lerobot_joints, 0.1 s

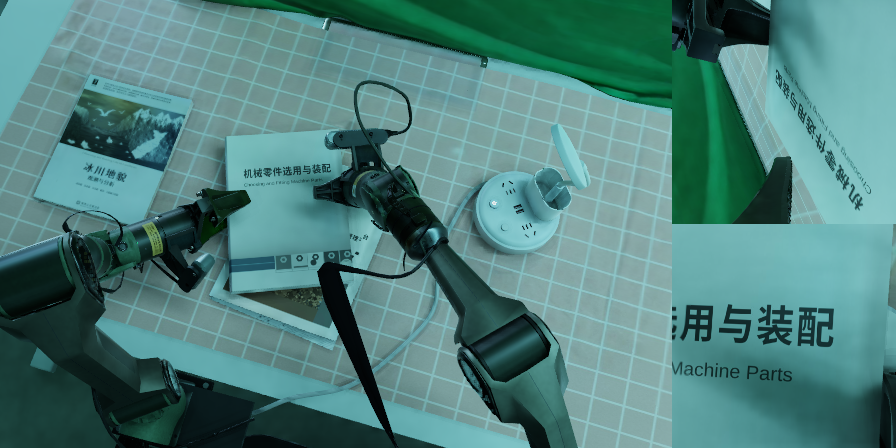R joints 47 138 -113 0 41 21, 405 127 24, 32 33 -89, 44 -88 -17, 0. L joints 35 99 -23 86 -62 82, 296 283 67, 68 -59 -43, -22 39 -89, 77. Camera 23 31 1032, 29 9 -95, 30 -96 0
{"right_j1.pos": 47.1, "right_j2.pos": 137.8, "right_j3.pos": -112.6, "right_j4.pos": 0.2, "right_j5.pos": 40.7, "right_j6.pos": 21.1, "right_grip.pos": 0, "left_j1.pos": 35.0, "left_j2.pos": 99.2, "left_j3.pos": -23.1, "left_j4.pos": 86.3, "left_j5.pos": -62.4, "left_j6.pos": 82.0, "left_grip.pos": 77}

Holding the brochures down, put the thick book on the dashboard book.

{"right_j1.pos": 47.3, "right_j2.pos": 138.2, "right_j3.pos": -112.8, "right_j4.pos": 0.8, "right_j5.pos": 41.6, "right_j6.pos": 20.7, "right_grip.pos": 0, "left_j1.pos": 35.8, "left_j2.pos": 95.5, "left_j3.pos": -22.4, "left_j4.pos": 86.5, "left_j5.pos": -67.7, "left_j6.pos": 80.8, "left_grip.pos": 62}
